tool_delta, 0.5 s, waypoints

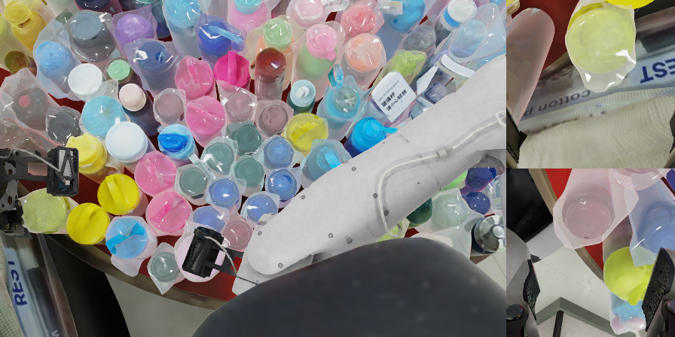R 25 860 21, -2 100 0, 33 1 94, 82. L -359 827 130, 6 100 1, 8 1 -100, 112. Camera 1049, 0 98 21, 100 0 0

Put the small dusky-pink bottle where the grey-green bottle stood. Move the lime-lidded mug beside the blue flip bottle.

R498489505500498498499 L491508531499492526495
